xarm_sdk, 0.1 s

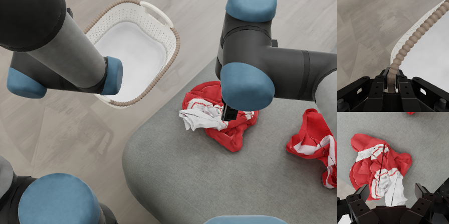R 405 207 505, 0 0 -100, -77 -64 0, 81. L 275 617 398, 23 19 -95, 78 -62 7, 9. Camera -5 10 1195, 38 34 -86, 68 -74 1
right.set_servo_cartesian([405.2, 207.3, 505.5, -179.7, 0.0, -50.2])
right.set_gripper_position(807)
left.set_servo_cartesian([275.3, 616.8, 398.5, 175.9, -17.0, 53.0])
left.set_gripper_position(92)

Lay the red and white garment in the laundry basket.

right.set_servo_cartesian([354.9, 252.0, 486.3, -179.8, 0.1, -34.3])
right.set_gripper_position(746)
left.set_servo_cartesian([275.5, 616.8, 398.5, 175.9, -17.0, 53.0])
left.set_gripper_position(3)
